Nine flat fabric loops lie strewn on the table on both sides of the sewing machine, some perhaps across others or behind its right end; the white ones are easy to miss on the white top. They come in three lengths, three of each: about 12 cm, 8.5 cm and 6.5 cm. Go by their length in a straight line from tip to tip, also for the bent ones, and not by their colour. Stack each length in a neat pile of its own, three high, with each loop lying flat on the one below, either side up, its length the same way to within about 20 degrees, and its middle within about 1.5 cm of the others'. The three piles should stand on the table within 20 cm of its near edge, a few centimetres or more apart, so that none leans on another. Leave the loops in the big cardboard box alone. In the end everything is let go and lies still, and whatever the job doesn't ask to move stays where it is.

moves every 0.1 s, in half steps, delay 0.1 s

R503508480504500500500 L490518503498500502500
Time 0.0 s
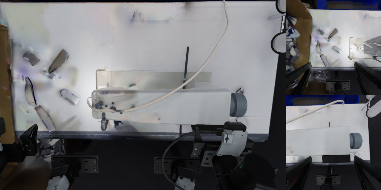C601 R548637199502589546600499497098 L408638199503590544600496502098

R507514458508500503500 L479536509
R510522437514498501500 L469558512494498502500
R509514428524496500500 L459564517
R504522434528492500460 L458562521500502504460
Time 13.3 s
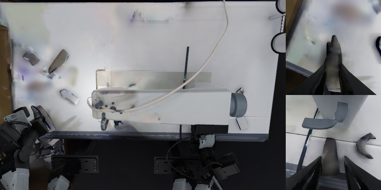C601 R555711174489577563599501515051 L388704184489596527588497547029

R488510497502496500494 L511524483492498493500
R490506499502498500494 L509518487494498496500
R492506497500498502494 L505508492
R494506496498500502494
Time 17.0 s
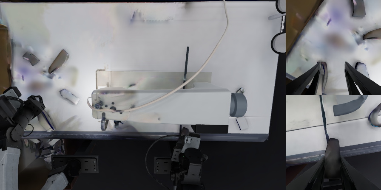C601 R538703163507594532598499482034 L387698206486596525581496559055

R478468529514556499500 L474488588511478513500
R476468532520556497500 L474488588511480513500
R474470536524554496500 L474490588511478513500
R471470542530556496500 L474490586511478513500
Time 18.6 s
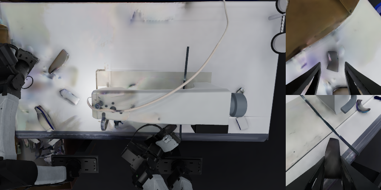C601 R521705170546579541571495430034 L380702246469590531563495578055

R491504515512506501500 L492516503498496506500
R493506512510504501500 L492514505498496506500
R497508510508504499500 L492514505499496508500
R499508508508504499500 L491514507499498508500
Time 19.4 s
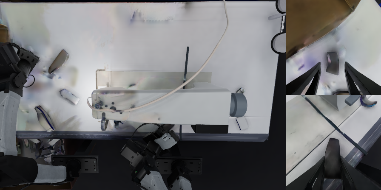C601 R520709172545579542570499428034 L380705247469590530562496578055

R504492506506502496500 L494508502498498506500
R504492504506502496500 L496506502
R502494504506502496500 L496502504
R502494502 L498496504
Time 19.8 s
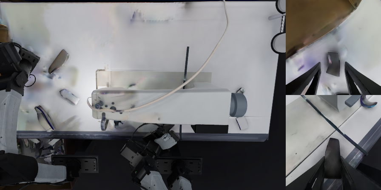C601 R520708172545578544570500428034 L379706246467590528562498579055

R502496502 L498496504
R502496500 L498498502
hold
hold
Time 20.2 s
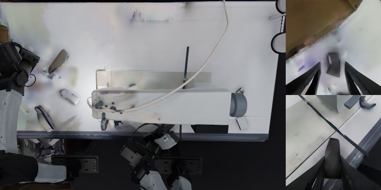C601 R520708172546576545569501428034 L379706246466590528561498579055

hold
hold
hold
hold
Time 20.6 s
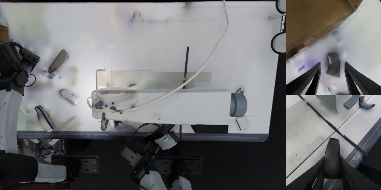C601 R520708172547576545569500428034 L379706246466590528561498579055

hold
R496498502
R496504504 L504508500502504500500
R498508504500498502500 L508516499502506500500
R498510504 L511524493500508500500
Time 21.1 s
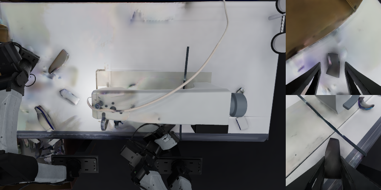C601 R520708172547576544569500428034 L379706247466589530561497579055

R498512504500496502500 L513532485496510498500
R498514504 L515532483496512498500
R498514504 L515522489496512498500
R500518502 L515522491496510498500
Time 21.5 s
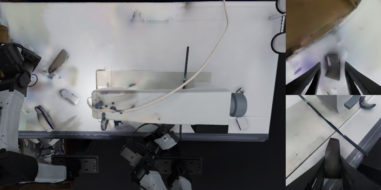C601 R520708173546576545569501428034 L379709247466589531562497578055

R502520502 L513522493498510498500
R504520500 L513528491496508498500
R504516500 L513528487494508498495
R504514498 L513522489494508496495
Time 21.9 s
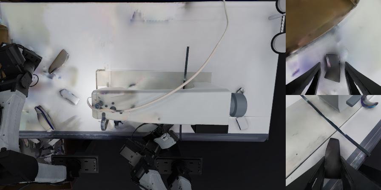C601 R519709173546577545569501428034 L379709247465588532563497578054

R504512498 L513520487494508496494
R506512498 L513520487494508496494
R506512498 L513520485494508496494
R504510500 L513520485494508496494
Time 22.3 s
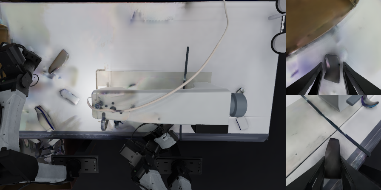C601 R520710173546577545570501428034 L379710247465588532563497577045

R500506502 L511516487494506496494
L508506497498504498494
L506506494498502498494
L505504492496502498494
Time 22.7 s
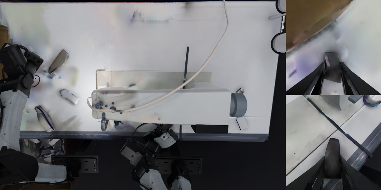C601 R520711173545577546571501429034 L380712246467589532565497576037

L505504492496500498494
L505506492496500498494
L505506492496500498494
L505504492496500498495
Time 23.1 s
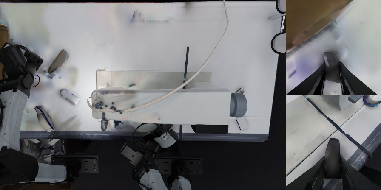C601 R520711173545577546571501429034 L380712247467589532566497575031

L505504492496500498495
L505504492496500498507
L505504492
L505504492
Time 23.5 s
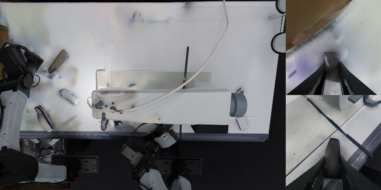C601 R520711173545577546571501429034 L380712247467589532566497575030

L505504492
L503504492
L502504494
L502504494
L502502494
L502504494
L502502494
L502504494
L502504494
L502502494
L502502494
R502500498498500500526 L502480494
R502502498498500498526 L502456494
R502502498498498498515 L513438483500502500500
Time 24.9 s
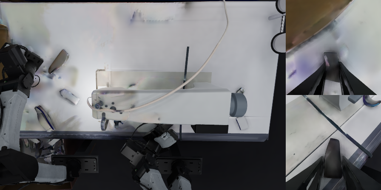C601 R520711173545577545570500429051 L380712246467589532566497575030

L522418477504506502500
R500478498 L534414468512512507500
R498456500 L538410470519516509500
R502438502500492502500 L542416473525520512500
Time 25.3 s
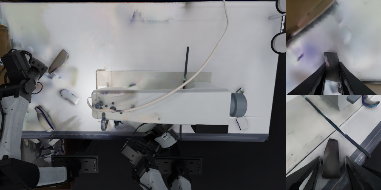C601 R521710172547576545570498429059 L387709237472593525569502572030

R502426506500486506500 L541422481529520514500
R514438507496476506500 L541430487533522514500
R526454506492466505500 L540430495537522514500
R530474502488460503500 L538430499539522515500
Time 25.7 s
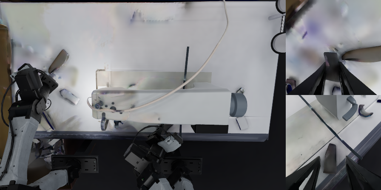C601 R523701173541577548574502433059 L397706224474593527577503564030

R532490494486454501500 L538428501541520513500
R526500494486452499500 L540430501541520513500
R520500495488450501500 L540432499541518513500
R516500497490452503500 L542436497541518513500
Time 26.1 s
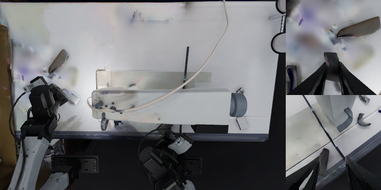C601 R531699172533580550583501445059 L407704214477591534584501554030

R512498499492452503500 L542438497539518513500
R512496499494452504500 L540438495539516513500
R510496497496454504500 L540438497539514511500
R510494499496456504500 L543440493539512511500
